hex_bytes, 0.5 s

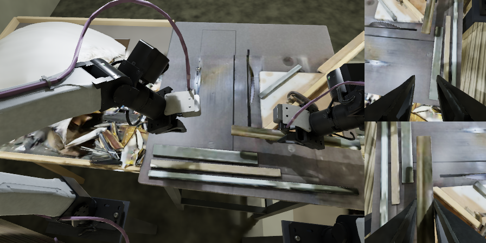R 241 537 248, -52 84 15, 17 -7 98, 29. L -30 483 266, 56 83 4, 1 5 -100, 39. Camera 619, -5 87 48, 100 6 0

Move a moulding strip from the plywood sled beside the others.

A937CA92F84C8317B1D3C68E7505A780E803780918
